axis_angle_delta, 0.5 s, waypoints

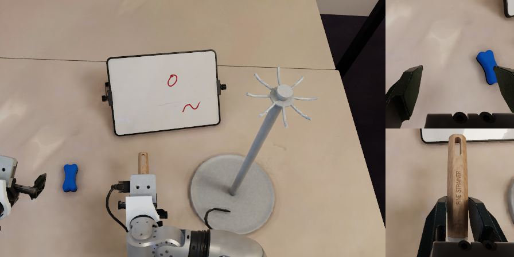R 347 31 87, 83 2 -55, 3 -100 2, 23. L 379 288 93, 81 -19 -55, -22 -98 2, 81. Camera 10 22 917, 51 -11 -85, -3 -99 11

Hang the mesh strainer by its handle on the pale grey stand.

right position: -4.7 -9.5 11.5; rotation: 0.09 -0.99 0.15 35.7; gripper: 0.0
left position: 0.0 0.0 0.0; gripper: 8.2
